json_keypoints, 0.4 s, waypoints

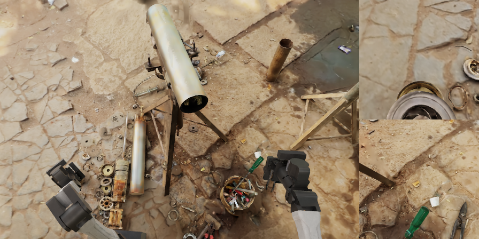R 334 -304 415, 74 3 -67, 2 -100 -2, 73. L 290 637 133, 44 49 -75, 75 -66 0, 64. Camera 39 75 1387, 46 3 -89, 7 -100 1
{"right": {"points": [245.3, -306.9, 496.3, 333.0, -257.3, 416.2, 334.5, -350.5, 414.4]}, "left": {"points": [237.6, 578.2, 223.7, 321.4, 609.4, 133.3, 258.2, 665.0, 133.1]}}

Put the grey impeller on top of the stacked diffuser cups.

{"right": {"points": [245.2, -306.9, 495.9, 332.8, -257.3, 415.7, 334.3, -350.5, 413.9]}, "left": {"points": [253.5, 597.5, 199.4, 332.3, 630.4, 107.2, 276.2, 679.9, 107.3]}}
